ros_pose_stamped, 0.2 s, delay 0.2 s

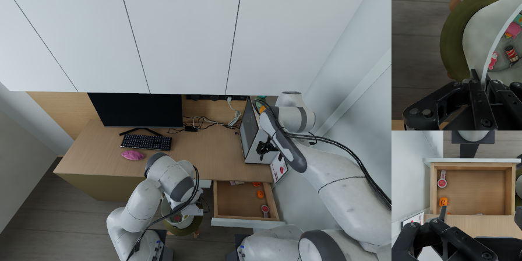R 338 -339 421, -32 0 -95, 0 100 0, 87. L 258 67 -121, 2 0 -100, -2 100 0, 9. Camera -79 2 1111, 66 5 -75, 5 -100 -2
right_pose: {position: {x: 0.3382, y: -0.3394, z: 0.4213}, orientation: {x: -0.001, y: -0.987, z: 0.001, w: 0.161}}
right_gripper: {position: 0.0874}
left_pose: {position: {x: 0.2576, y: 0.0670, z: -0.1209}, orientation: {x: -0.008, y: 1.000, z: -0.002, w: 0.009}}
left_gripper: {position: 0.0086}

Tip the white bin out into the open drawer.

right_pose: {position: {x: 0.3382, y: -0.3394, z: 0.4213}, orientation: {x: -0.001, y: -0.987, z: 0.000, w: 0.161}}
right_gripper: {position: 0.0873}
left_pose: {position: {x: 0.2516, y: 0.0746, z: -0.1061}, orientation: {x: 0.001, y: 1.000, z: 0.002, w: -0.001}}
left_gripper: {position: 0.0001}
